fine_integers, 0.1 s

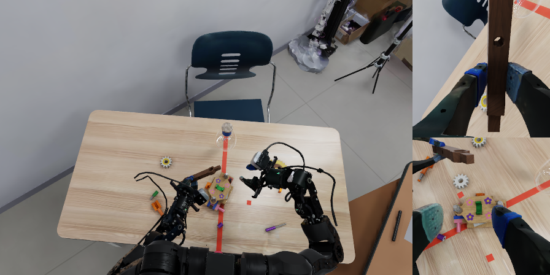R 316 -60 295, 28 74 -61, 89 -44 -13, 42. L 314 119 186, 92 -22 -31, -38 -58 -72, 15. Camera -28 50 1249, 44 3 -90, 9 -100 1
31633,-5991,29460,-20864,-11963,-9152,4218,31411,11917,18558,-19507,11940,-15810,1495

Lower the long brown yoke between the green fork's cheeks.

31651,-5990,29461,-20856,-11970,-9166,4096,32952,9154,21526,-15911,14465,-16918,0
